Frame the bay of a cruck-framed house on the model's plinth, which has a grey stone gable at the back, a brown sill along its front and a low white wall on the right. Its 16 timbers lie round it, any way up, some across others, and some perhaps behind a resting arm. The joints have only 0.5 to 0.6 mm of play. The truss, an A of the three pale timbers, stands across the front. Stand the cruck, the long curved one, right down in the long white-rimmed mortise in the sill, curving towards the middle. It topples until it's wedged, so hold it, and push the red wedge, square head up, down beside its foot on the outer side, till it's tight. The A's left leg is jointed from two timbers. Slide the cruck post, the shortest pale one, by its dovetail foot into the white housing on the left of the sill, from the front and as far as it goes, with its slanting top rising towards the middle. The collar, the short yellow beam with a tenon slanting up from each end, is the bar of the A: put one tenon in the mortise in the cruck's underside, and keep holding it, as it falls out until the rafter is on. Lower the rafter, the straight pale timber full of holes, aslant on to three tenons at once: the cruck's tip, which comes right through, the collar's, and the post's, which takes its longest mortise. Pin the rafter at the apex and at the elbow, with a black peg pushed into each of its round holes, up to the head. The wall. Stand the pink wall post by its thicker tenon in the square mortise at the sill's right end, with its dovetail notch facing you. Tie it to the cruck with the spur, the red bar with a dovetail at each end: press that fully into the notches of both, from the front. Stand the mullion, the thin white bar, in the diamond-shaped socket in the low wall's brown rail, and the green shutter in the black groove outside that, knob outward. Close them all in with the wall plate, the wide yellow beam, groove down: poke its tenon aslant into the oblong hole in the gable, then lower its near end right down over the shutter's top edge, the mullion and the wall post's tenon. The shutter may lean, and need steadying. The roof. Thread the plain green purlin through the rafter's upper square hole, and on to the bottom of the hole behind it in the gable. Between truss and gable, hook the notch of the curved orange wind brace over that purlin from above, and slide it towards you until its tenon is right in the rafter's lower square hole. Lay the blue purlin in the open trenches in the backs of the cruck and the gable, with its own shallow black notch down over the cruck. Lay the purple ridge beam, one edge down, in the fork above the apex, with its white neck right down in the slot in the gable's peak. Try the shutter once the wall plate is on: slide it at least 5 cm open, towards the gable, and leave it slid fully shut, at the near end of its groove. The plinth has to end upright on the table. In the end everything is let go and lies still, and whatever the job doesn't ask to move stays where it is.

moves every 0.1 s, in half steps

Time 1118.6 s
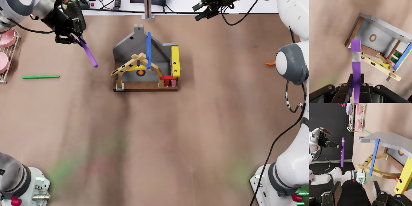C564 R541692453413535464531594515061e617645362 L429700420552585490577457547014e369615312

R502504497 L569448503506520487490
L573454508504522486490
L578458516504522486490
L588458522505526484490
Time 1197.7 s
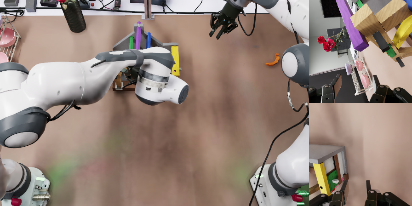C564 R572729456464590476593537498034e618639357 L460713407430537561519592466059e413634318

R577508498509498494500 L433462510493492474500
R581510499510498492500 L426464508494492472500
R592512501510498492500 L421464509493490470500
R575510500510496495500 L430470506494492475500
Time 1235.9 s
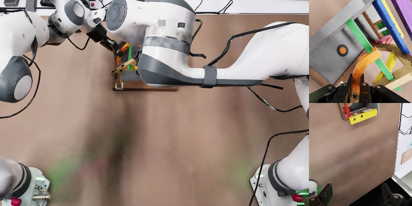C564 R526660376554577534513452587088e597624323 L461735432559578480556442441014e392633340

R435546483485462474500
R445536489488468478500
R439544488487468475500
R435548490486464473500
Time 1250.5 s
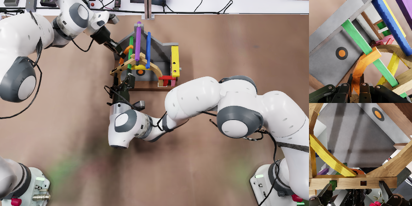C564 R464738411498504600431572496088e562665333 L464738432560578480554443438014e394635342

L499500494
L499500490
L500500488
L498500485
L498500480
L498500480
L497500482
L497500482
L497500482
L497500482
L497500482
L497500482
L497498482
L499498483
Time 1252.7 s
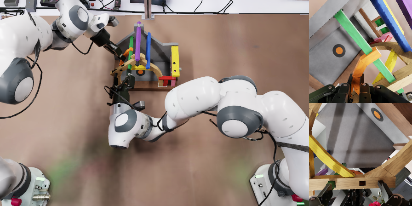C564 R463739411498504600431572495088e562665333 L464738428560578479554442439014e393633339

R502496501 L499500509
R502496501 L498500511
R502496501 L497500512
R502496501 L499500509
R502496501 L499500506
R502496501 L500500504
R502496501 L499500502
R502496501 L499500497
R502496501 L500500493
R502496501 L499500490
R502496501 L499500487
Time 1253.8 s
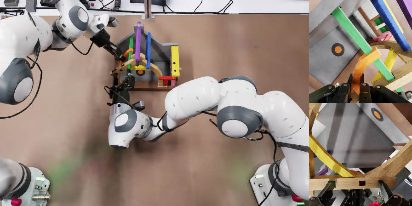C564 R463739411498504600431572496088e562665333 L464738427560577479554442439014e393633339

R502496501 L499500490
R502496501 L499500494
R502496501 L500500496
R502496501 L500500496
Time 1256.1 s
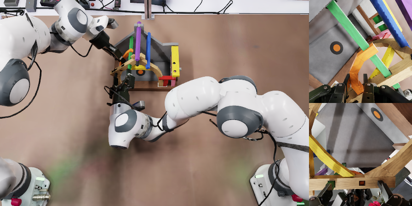C564 R463739411497504600431572495088e562665333 L464738425560578480554442439026e392631337

R504496500 L504502509
R504496500 L497498508
R504496500 L493494507
R504496500 L482482510
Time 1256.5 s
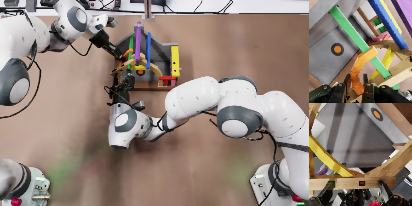C564 R463739411497504600431572495088e562665333 L463737427560578481554443438026e392631337

R504496500 L475474510
R504496500 L467462508
R504496500 L459452505
R504496500 L466462498
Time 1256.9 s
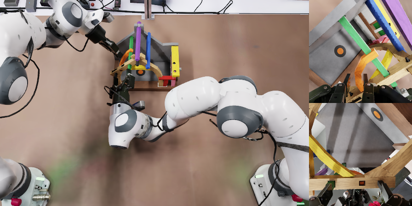C564 R463739411497504600431572495088e562665333 L460732430562576482554442439026e391630337

R504496500 L475474491498504503500
R504496500 L482490487497504505500
R504496500 L486500484497504508500
R504496500 L488504485497504508500
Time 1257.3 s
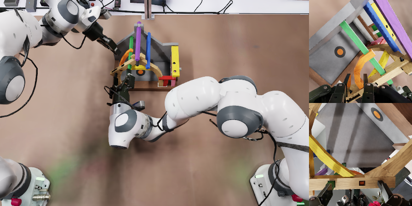C564 R463739411497504600431572495088e562665333 L459729430563576482553441439026e389630337

R504496500 L488504485497504508500
R504496500 L490504486497504508500
R504496500 L492500490
R504496500 L497498493
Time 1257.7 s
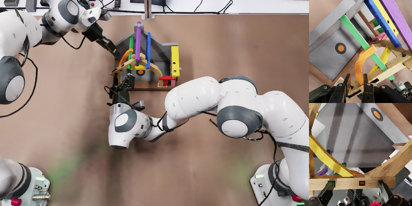C564 R463739411497504600431572495088e562665333 L457730429560577480553443438026e389630337

R504496500 L499496497
R504496500
R504496500
R504496500
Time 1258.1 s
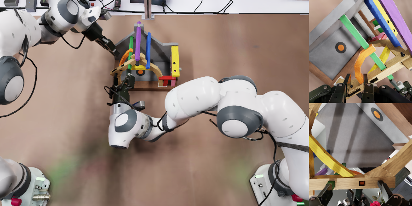C564 R463739411497504600431572495088e562665333 L457729429559578480554443438026e389629336

R504496500
R504496500
R504496500
R504496500
R504496500
R504496500
R504496490
R504496482
R503496464
R504496448
R504496429499502502500
R508494413498504503500
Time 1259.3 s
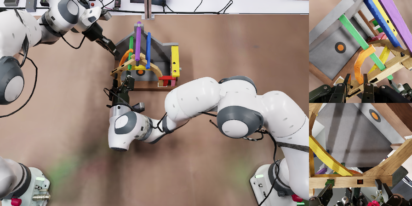C564 R462739408497505600431572494088e562665333 L457729429559578480554443438026e389629336

R518486396486510510500
R532482385475516517500
R551474381466520524500
R566462383462522526500
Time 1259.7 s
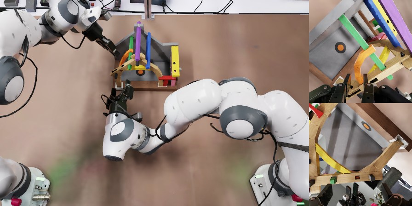C564 R463740395501517598426566489088e562662331 L457729429559578480554443438026e389629336

R565462411473518521500
R575466422470518521460
R580476425467520522460
R579492427460520527460
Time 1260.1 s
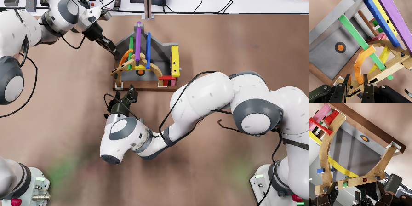C564 R469736387507533594418556486063e568653331 L457729429559578480554443438026e389629336

R570496430459520528460
R557510444457522527460
R544524457457522527460
R524548473457524527466
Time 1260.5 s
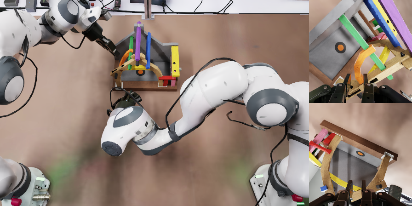C564 R473738383508554584410541483013e574647334 L457729429559578480554443438026e389629336

R508566484456524529482
R492576495458524526493e501520524
R475584498460522522500
R465584499464522520500
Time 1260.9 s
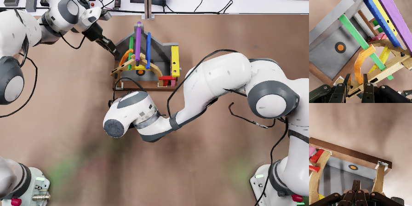C564 R472747388506569572405526483001e577648340 L457729429559578479554443438026e389629336

R457588501465522518500
R453590503466522516500
R449592506466522516500
R460570496472518511500
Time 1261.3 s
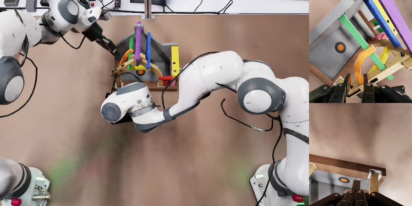C564 R466758394504578562402515487001e574657346 L457729429559578479554443438026e389629336

R459568498472516511500
R457568501469514511500
R450570509466514512500
R460558501471510508500
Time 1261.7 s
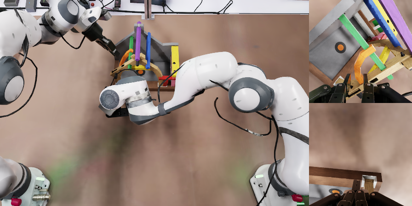C564 R462766401501584554401507492001e572666349 L457729429559578479554443438026e389629336

R461554502471510508500
R464550497471510508500
R464542494471510508500
R468536487474508507500
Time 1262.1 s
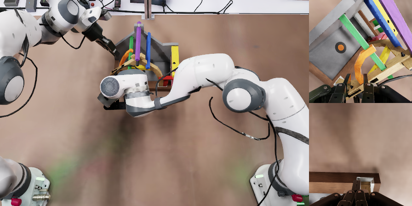C564 R459771407499588547400501495001e571675352 L457730429559578480554443438026e389629336

R471530482475506506500
R474526477475506506500
R477520473476504504500
R477518469478504505500
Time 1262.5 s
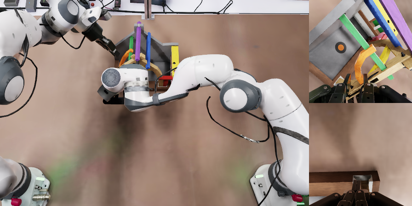C564 R457773411497591541400498498001e571679353 L457730429559578480554443438026e389629336

R478514467482502503500
R482512472485502502500
R483512478486502500500
R486510482488502500500
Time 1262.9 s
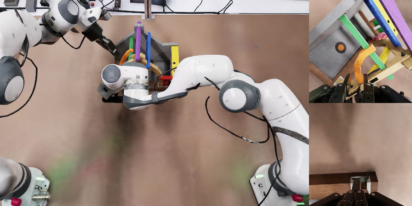C564 R456774411496592538400496499001e570681354 L457730429559578480554443438026e389629336

R487510480489500498500
R488508481491500499500
R489508479492500497500
R491506480492500497500
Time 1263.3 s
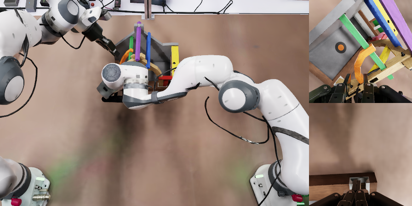C564 R456774411495593537400495499001e570682354 L457730429559578480554443438026e389629336

R491506480494500499500
R491506480494502499500
R491506480494502499500
R491506480494502499500
R491506480494500499500
R491506480
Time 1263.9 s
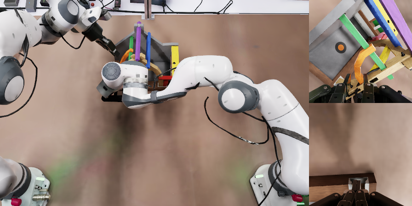C564 R455775411495594535400495500001e570683353 L457730429559578480554443438026e389629336

R493504481
R496502481
R499500483
R502498489
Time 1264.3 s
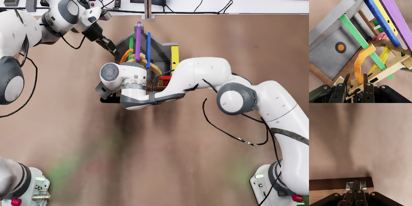C564 R454775409496594534400495499001e569684352 L457730429559578480554443438026e389629336

R505498496
R506498501
R505498503
R504496500
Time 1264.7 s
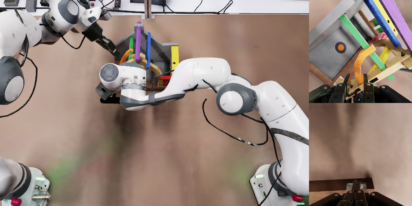C564 R454776409496594534400496499001e569684352 L457730429559578480554443438026e389629336

R503496499
R503496499
R503496499
R503496499
R503496499
R503496499
R503496499
R503498499
R504500498
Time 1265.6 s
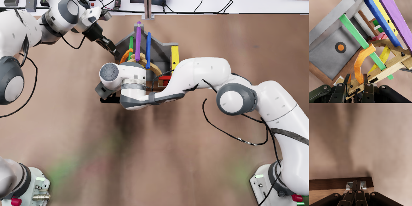C564 R454775409496594534400496500001e569684352 L457730429559578480554443438026e389629336

R504500498
R504502498
R504500498
hold
hold
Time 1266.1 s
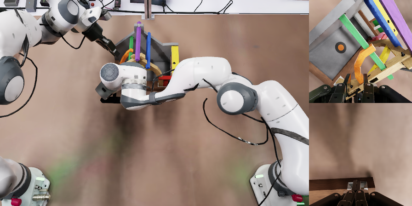C564 R455775409496594534400496499001e569683352 L457730429559578480554443438026e389629336

R499500502
R499500506
R497500508
R498500511
R497500512
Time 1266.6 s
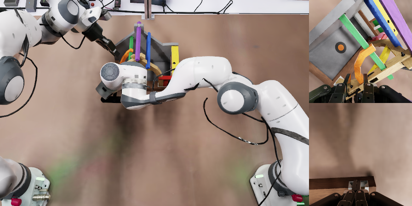C564 R455775410496594534400496500001e569683353 L457730429559578480554443438026e389629336

R496500514
R493500515
R492500516
R491500514
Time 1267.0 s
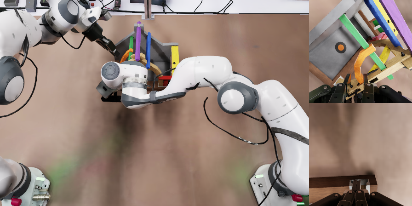C564 R456775411496594534400496500001e570683353 L457730429559578480554443438026e389629336

R491500514
R491502511
R491502511
R491502511
R489502510
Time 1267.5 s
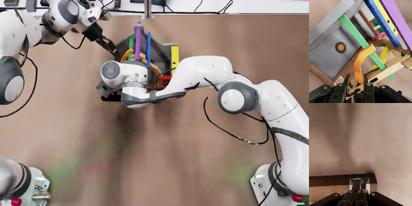C564 R456775411496594534400496500001e570683353 L457730429559578480554443438026e389629336

R490502508
R491506506
R491506506
R494506506
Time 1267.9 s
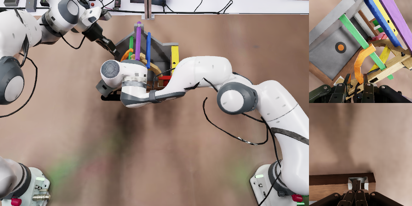C564 R455774411496594533400496499001e569684353 L457730429559578480554443438026e389629336

R496506507
R499504506
R501502506
R503500507
